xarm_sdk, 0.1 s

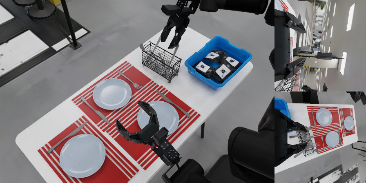R 602 -136 228, 10 39 -92, 98 -18 3, 50. L 451 267 260, 97 1 23, -2 -100 10, 107. Camera 38 577 1059, 44 -40 -80, -68 -73 -1
right.set_servo_cartesian([601.7, -136.5, 227.9, 178.0, -23.6, 80.3])
right.set_gripper_position(396)
left.set_servo_cartesian([450.6, 267.0, 260.4, 23.3, -75.6, 156.4])
left.set_gripper_position(850)

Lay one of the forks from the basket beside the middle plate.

right.set_servo_cartesian([600.9, -131.9, 226.7, 177.6, -25.7, 82.4])
right.set_gripper_position(290)
